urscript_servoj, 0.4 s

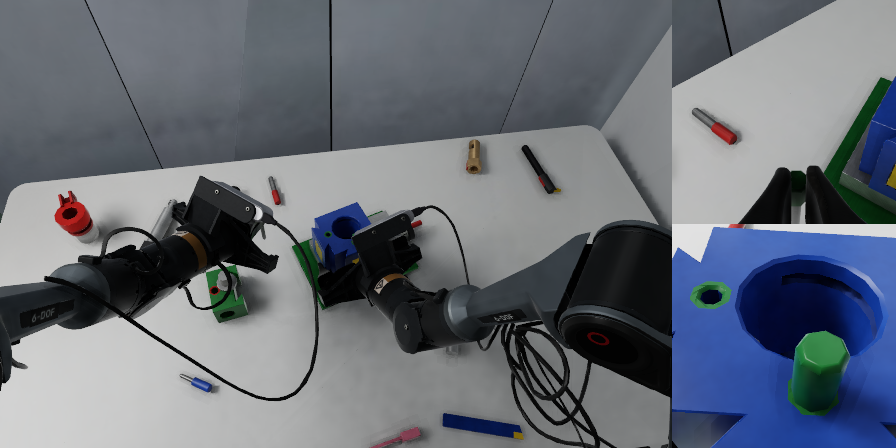R joints 48 124 -50 43 -38 -22, 374 -28 57, 78 26 -57, 34 -94 4, 98. L joints -15 103 -44 43 -30 -26, 403 113 149, 65 -54 -52, -64 -76 -1, 9. Camera 10 48 710, 55 -8 -83, -14 -99 0
servoj([0.8444, 2.1578, -0.8669, 0.7589, -0.6683, -0.3898]) # right
rq_move(5) # right
servoj([-0.2634, 1.8009, -0.7680, 0.7546, -0.5209, -0.4484]) # left
rq_move(232) # left

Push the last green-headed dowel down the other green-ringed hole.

servoj([0.8464, 2.1084, -0.8950, 0.7723, -0.6888, -0.3961]) # right
rq_move(2) # right
rq_move(255) # left
